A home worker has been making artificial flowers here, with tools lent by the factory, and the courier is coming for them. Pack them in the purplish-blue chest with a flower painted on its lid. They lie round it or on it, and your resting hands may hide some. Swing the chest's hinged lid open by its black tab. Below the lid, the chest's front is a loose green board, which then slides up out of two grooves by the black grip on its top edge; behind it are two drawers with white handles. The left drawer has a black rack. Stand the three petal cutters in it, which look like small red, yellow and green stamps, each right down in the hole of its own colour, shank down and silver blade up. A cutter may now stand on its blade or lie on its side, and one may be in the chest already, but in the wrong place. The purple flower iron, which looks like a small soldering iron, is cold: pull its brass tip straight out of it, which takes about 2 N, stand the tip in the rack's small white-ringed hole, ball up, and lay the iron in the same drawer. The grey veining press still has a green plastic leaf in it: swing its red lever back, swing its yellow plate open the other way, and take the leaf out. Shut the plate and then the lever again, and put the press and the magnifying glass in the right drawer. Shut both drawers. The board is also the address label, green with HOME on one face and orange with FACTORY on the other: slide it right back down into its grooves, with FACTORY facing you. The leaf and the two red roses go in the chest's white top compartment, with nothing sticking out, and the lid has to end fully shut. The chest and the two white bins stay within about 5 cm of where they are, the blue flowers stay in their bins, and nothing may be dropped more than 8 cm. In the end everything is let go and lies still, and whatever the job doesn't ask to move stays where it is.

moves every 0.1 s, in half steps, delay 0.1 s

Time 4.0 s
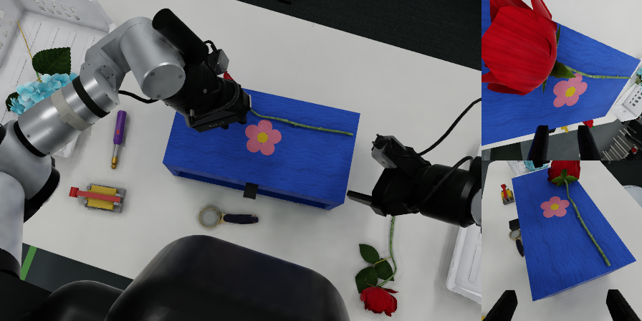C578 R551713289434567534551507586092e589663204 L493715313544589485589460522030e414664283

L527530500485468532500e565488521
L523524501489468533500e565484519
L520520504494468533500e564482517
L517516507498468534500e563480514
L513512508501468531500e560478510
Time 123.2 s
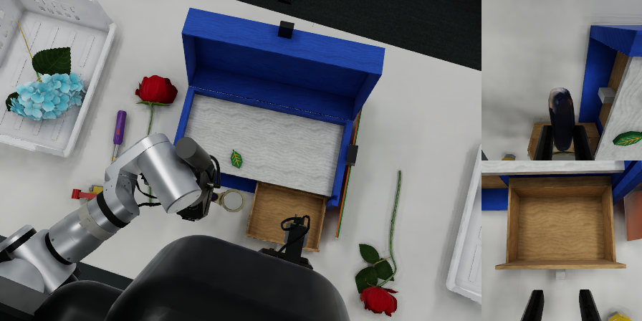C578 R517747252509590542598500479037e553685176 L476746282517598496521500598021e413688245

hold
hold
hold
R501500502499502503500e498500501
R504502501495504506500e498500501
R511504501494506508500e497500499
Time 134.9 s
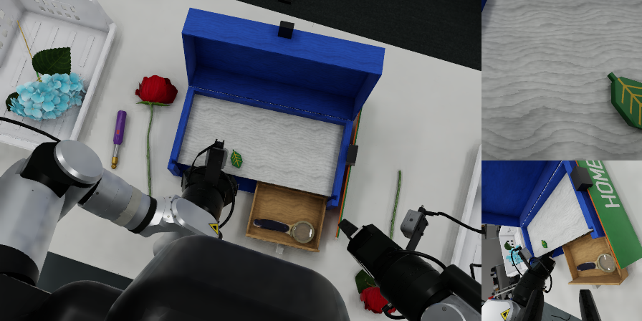C578 R544718263453565560552575459037e546684169 L480764299514574565598501478034e426673277

L504498501499498498494
L504498501500500500494
L504498501500500500494
L503498501500500500494
L501500502500500500494
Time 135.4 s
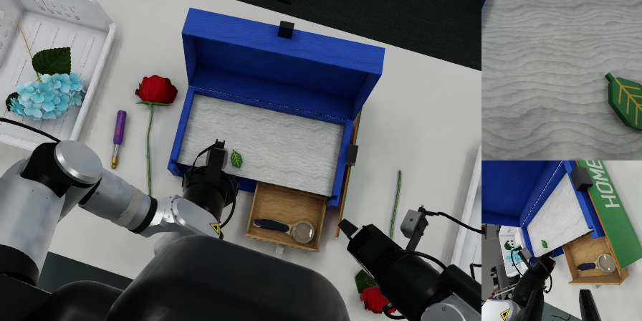C578 R544718263453565560552575459037e546684169 L480763299514574565598500479024e426673277

L500500500500500500494
L500500500500500500494
L500500500500500500494
L500500500500500500494
L500500500500500500494
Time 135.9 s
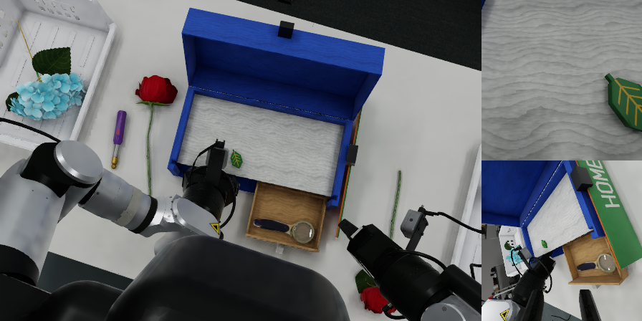C578 R544718263453565560552575459037e546684169 L480763299514574565598500479014e426673277

L500500500500500500495
L500500500500500500495
L500500500500500500495
L498500488500500500507
L495500477
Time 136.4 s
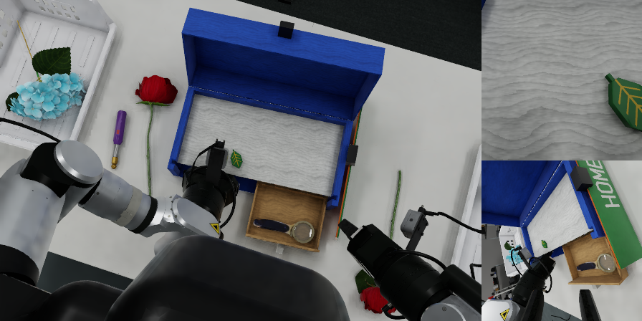C578 R544718263453565560552575459037e546684169 L480763299514574565598500479014e426674276

L495500470e481518479
L494500468e480520475
L494500466
L494500468
L495500478
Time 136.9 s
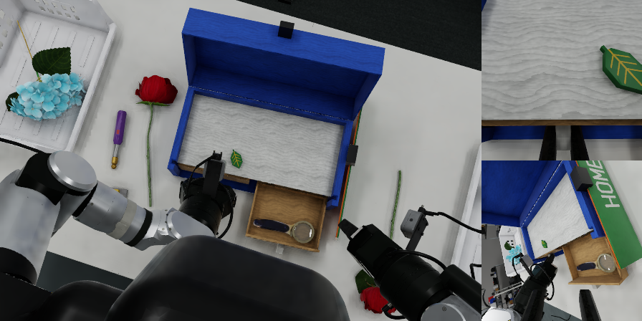C578 R544718263453565560552575459037e546684169 L479763292514575565598500479014e423677272

L495500477
L495500470e487514479
L494500466e486516475
L494502468
L494502468
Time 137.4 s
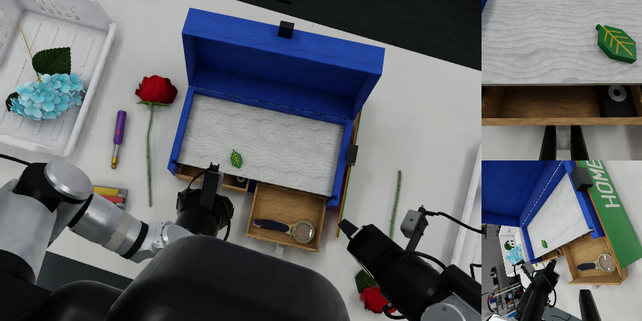C578 R544718263453565560552575459037e546684169 L477763286514574566598500479014e421679269

L494502466
L496502474
L495502472
L494502466e486512477
L492502463e485514471
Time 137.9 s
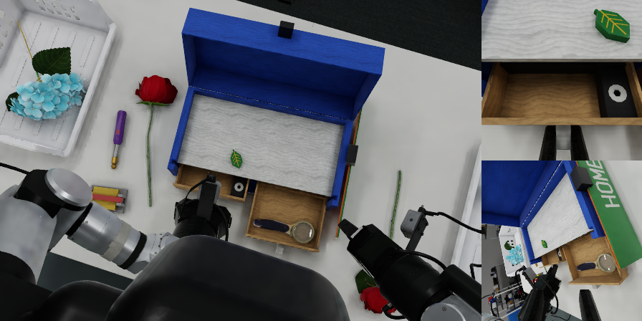C578 R544718263453565560552575459037e546684169 L476763280514574566598501479014e420681266

L493502464
L493502464
L493502464
L495502472
L495502472
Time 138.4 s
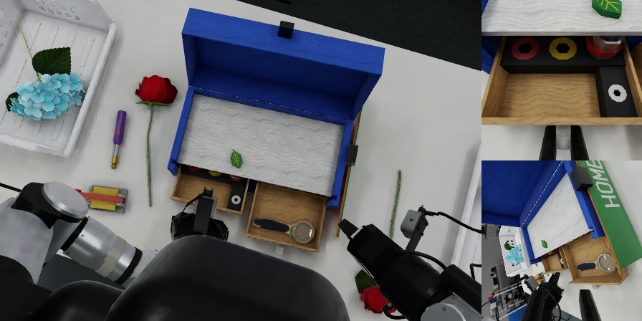C578 R544718263453565560552575459037e546684169 L475763273514574566598500479014e418683261

L494502466e488510475
L492502463e486512469
L493502464
L493502464
L492502463
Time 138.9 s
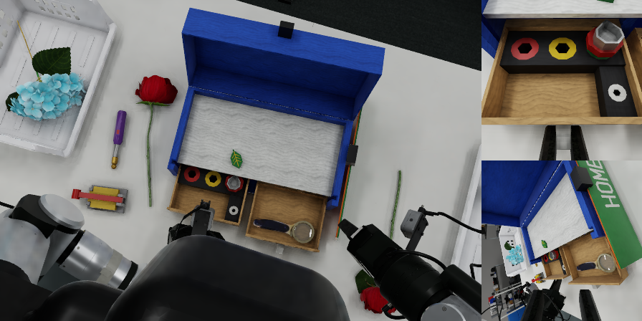C578 R544718263453565560552575459037e546684169 L473763267514574566598500479014e416685256

L495502470
L497502484498500501524
L499502490498500501524e492504488
L498502492500502500515e490502488
L499500496
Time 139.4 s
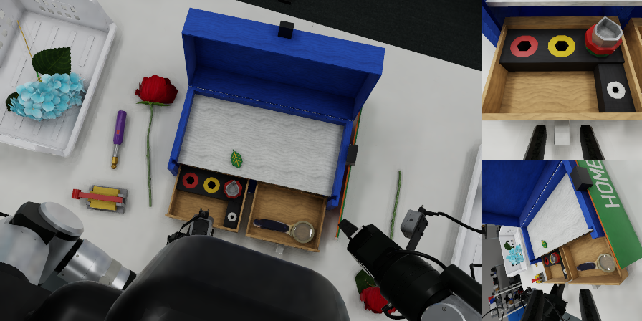C578 R544718263453565560552575459037e546684169 L473763263514574565598500479037e416686254

hold
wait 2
L499488496
L498476492
L498470492496500501500
L498468492492500500500
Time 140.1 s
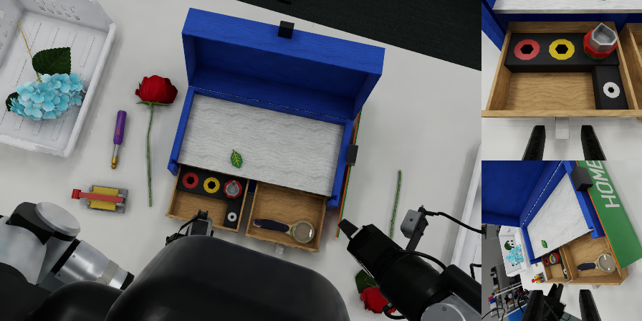C578 R544718263453565560552575459037e546684169 L472759262514575565598501479037e414685255

L499462498480498502500e474486517
L501456504470498505500e470482526
L502452508468498506500
L502452508468498506500
L506468511484498501500
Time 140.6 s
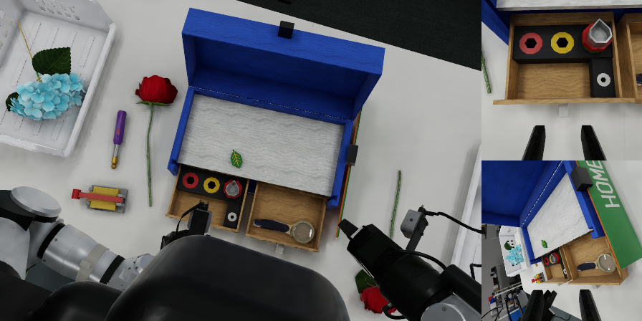C578 R544718263453565560552575459037e546684169 L471750259509590542598501478037e409682260

L506486513
L502498506
L502498506
L502498506
L501498504
hold
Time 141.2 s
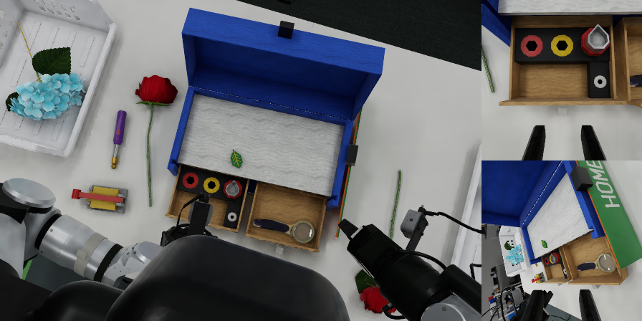C578 R544718263453565560552575459037e546684169 L472748261509591541598500479037e409680262

hold
L503500510500496500500e504500501
L511504528499490503500e514502504
L521506552495482506500e527504506
L530502570491476505500e536506508
L537498576487468504500e543504510
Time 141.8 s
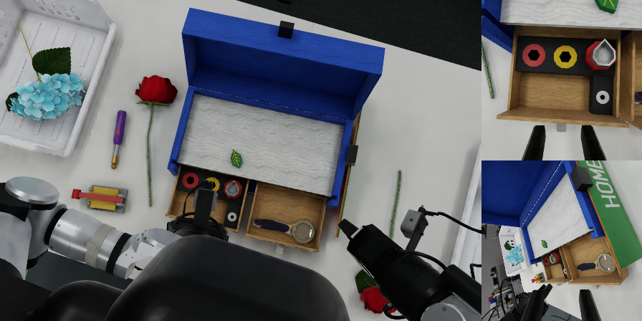C578 R544718263453565560552575459037e546684169 L475749270501592538599503489037e413681263

L541494575482462502500e550504512
L544488566474462498500e550502512
L543484551468464493500e547500508
L544482539467466489500e542500508
L541482525469470487500e537498505
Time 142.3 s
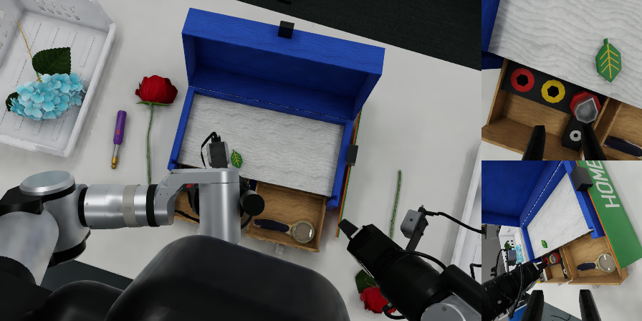C578 R544718263453565560552575459037e546684169 L485746285495599513598502521037e424681266

L534484514476478489500e528498504
L521488506483488493500e518498503
L509494501492496496500e509500501
hold
hold
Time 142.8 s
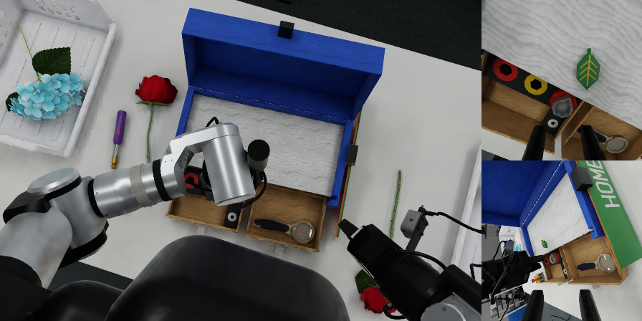C578 R544718263453565560552575459037e546684169 L490744287500600500595500530037e428681266

hold
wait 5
L500510500501514502513
L502518499501528502513
L501520497500534500507
L500520500500534500500e496486522
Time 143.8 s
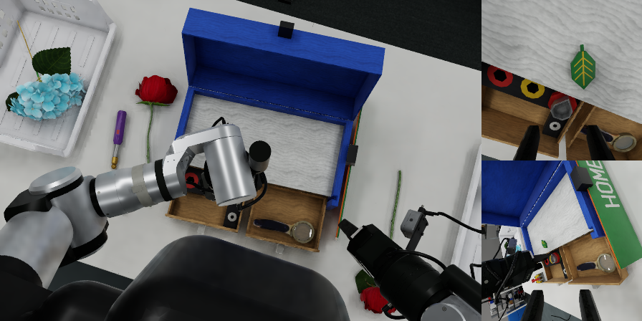C578 R544718263453565560552575459037e546684169 L491746286501600500599499514049e428680268

L498522501501532502500e497484524
L497520503503534501500
L498520501501534502500
L497522499501534502500
L497522499501522502500
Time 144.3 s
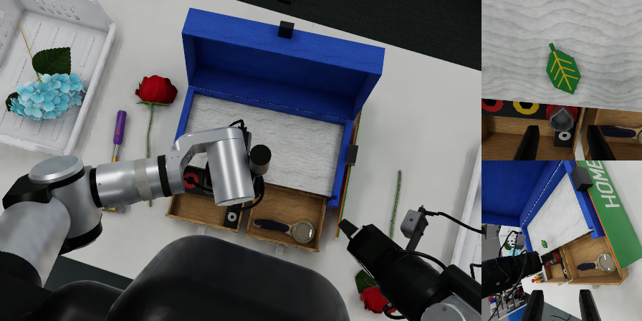C578 R544718263453565560552575459037e546684169 L491751287501600500599499484049e429678271

L497524499501512502500
L499528498
L501530497
L499530496
L496520495
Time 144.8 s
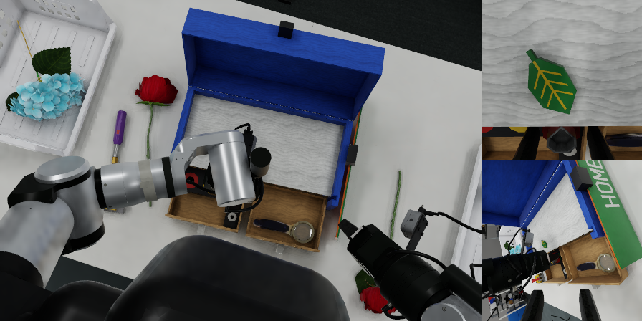C578 R544718263453565560552575459037e546684169 L491758287500600500598500479049e430678270

L496508495500500500460
L499504496500500500460
L499502498500500500461
L499502498500502500461
L499502498500502500461
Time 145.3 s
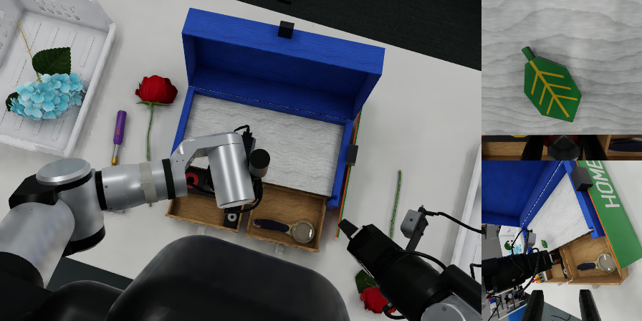C578 R544718263453565560552575459037e546684169 L491759287500600500598500479039e430678270

L499478498
L499452498
L501438502
L502436506
L502460508
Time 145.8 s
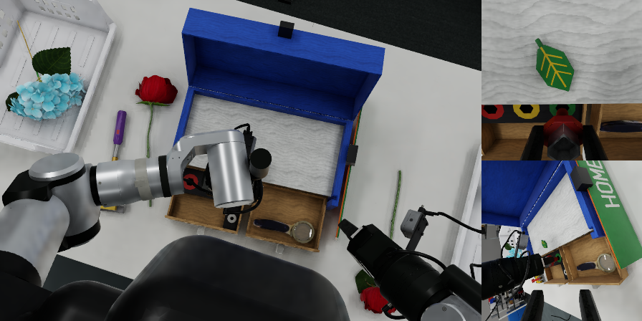C578 R544718263453565560552575459037e546684169 L490748286500600499598500478039e428677272

L502486506
L499496504
L501498504
L501498502
L501498504
L501498502
L501498502
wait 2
L471498507498482501490e474504496
L404494522497448499490e412506480
L345488532498426501490e365502465
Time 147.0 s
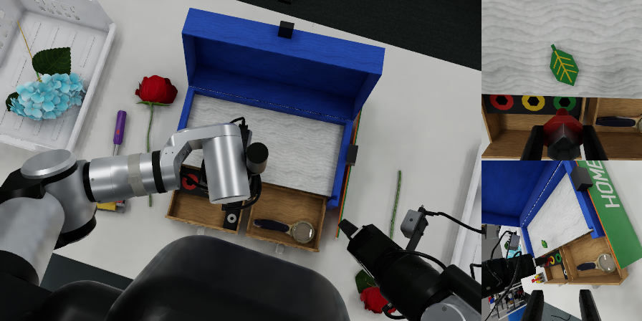C578 R544718263453565560552575459037e546684169 L484745288502600499600498496039e422676272

L355488527501440504490e384494465
L430496510501474504490e445496480
L483502499
hold
hold
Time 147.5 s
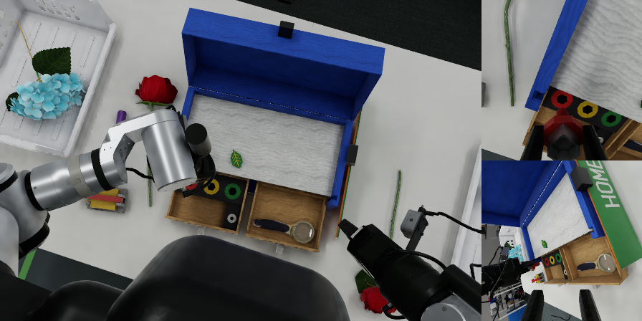C578 R544718263453565560552575459037e546684169 L466744292500600500598500522039e406676267

hold
L499504496
L501506496
L501504496
L501506496
L501508496
L503508495e497494509
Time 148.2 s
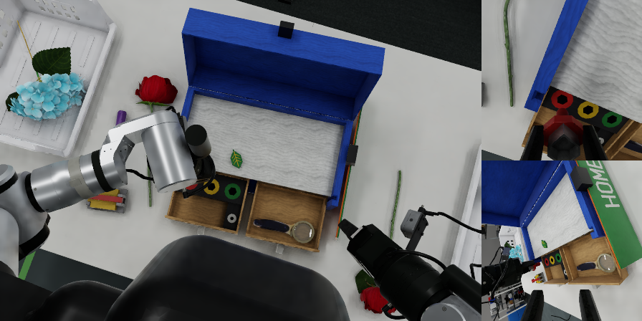C578 R544718263453565560552575459037e546684169 L466744292500600500597500522039e406676267

L502508493e497492509
L497508499
L497510499
L499510496
L499510496
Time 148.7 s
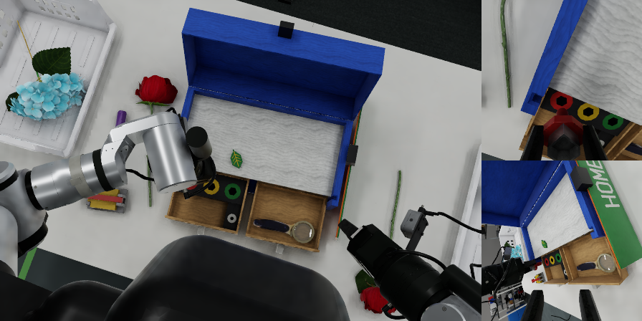C578 R544718263453565560552575459037e546684169 L466746292500600500597500523039e406676268

L501508496
L500510494
L500510494
L498512494
L498512494
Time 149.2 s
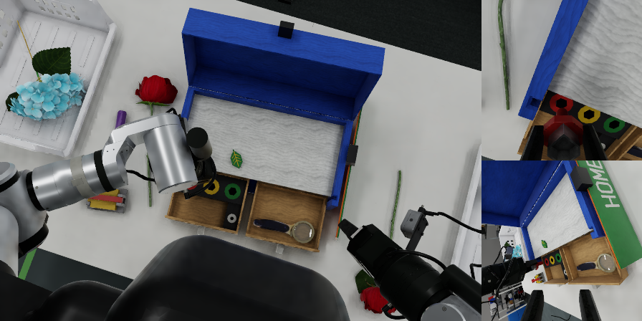C578 R544718263453565560552575459037e546684169 L466748292500600500597500523039e406676267

L500512494
L500508494
L500508494
L500510494
L500512494
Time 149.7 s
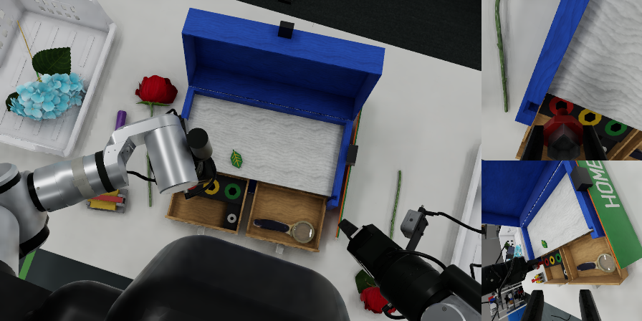C578 R544718263453565560552575459037e546684169 L466749292500600500597500523039e407676267

L498512494
L498512494
L500510494
L500508494
L500510494
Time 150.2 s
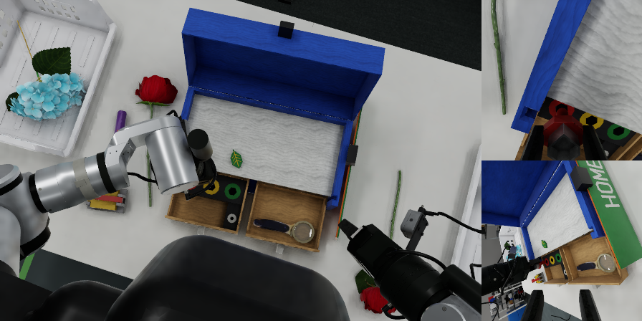C578 R544718263453565560552575459037e546684169 L466751292500600500597500523039e407677267

L498512494
L498512494
L500510494
L500510494
L500512494
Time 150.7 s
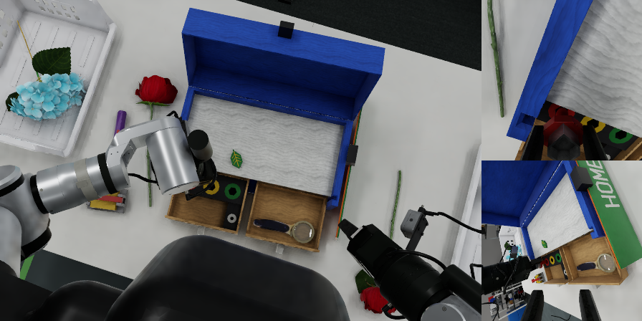C578 R544718263453565560552575459037e546684169 L466752292500600500597500523039e407677267

L498512494
L500512494
L500500500500500500490
L500500500
hold
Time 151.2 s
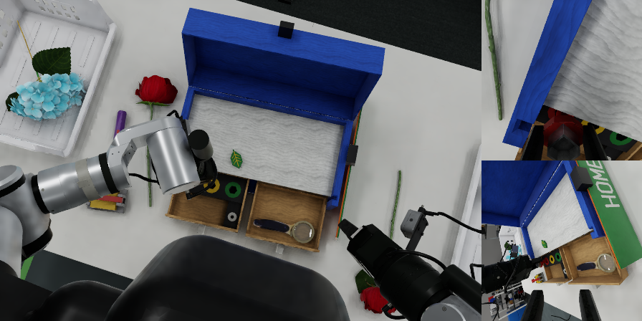C578 R544718263453565560552575459037e546684169 L466753292500600501597499523039e407677267

hold
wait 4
L499478498
L499454498
L501464504
L502486508
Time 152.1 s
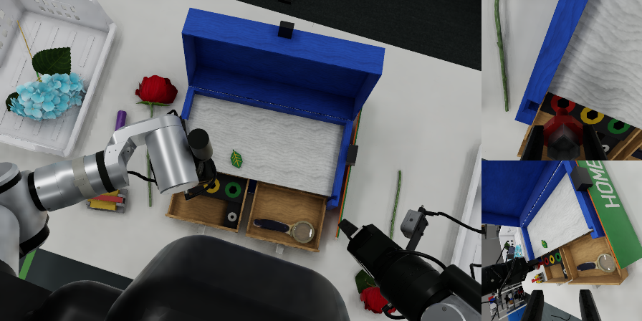C578 R544718263453565560552575459037e546684169 L466748292500600500598500522039e407676268

L501496502
L501496502
L501498502
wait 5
L500502500
L500506500
L500508500
L499510498
